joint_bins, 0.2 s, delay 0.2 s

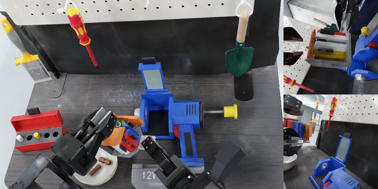R joints -22 -44 77 -96 -122 -20 17, 430 -49 165, 72 67 -18, 1 -27 -96, 7. L joints -22 42 -76 -99 -125 31 -21, 453 37 246, 85 -52 -4, 47 81 -35, 22. Camera 154 -200 856, 49 23 -84, 12 -97 -19

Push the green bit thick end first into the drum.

128 128 128 128 128 128 128 0 127 127 132 114 147 118 108 52
